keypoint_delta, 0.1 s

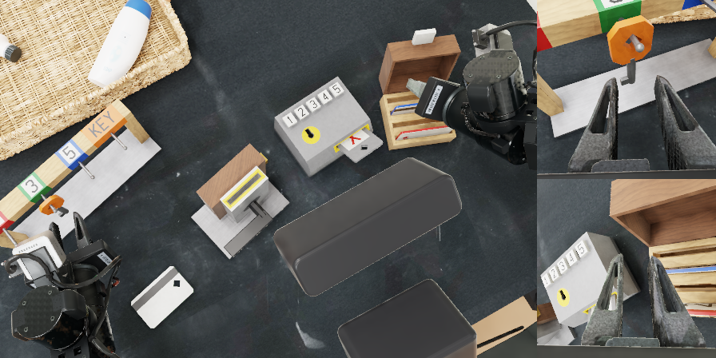R 216 692 281, -40 68 61, 86 51 1, 23. L -280 712 84, -37 40 84, 91 -2 41, 31. Camera 817, 0 98 21, 100 0 0

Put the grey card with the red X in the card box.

R507508491482493490483507484 L500500500496500498504500502
